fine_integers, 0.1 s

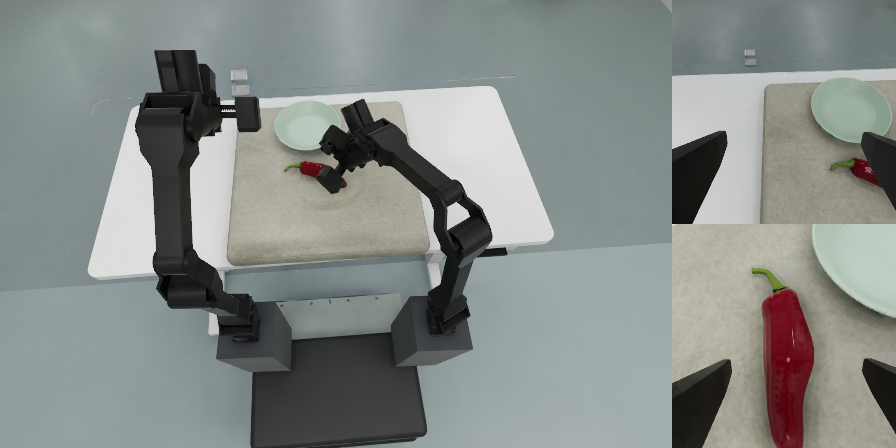R 379 23 55, 32 55 -77, 86 -51 -1, 86. L 355 241 280, 78 -1 -62, -2 -100 -1, 86. Camera -182 23 798, 46 -1 -89, -4 -100 0
37940,2279,5472,-23289,-13173,-8263,8565,35483,24120,27983,-28291,274,-13627,8600

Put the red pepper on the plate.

38077,2761,4608,-23225,-13260,-8237,8565,35480,24118,27983,-28286,284,-13645,8600
